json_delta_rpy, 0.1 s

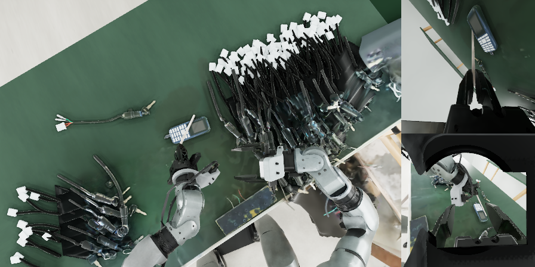R 304 -68 204, 32 89 -31, 94 -26 22, 59. L 398 49 123, 80 -11 -59, -42 59 -68, 5. Camera 291 32 992, 14 -6 -99, -37 -93 0

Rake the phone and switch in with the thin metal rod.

{"left": {"position": {"x": -9.6, "y": 3.9, "z": 0.5}, "rotation": {"roll": 0.0, "pitch": -0.1, "yaw": -2.6}, "grip": 0.00}}
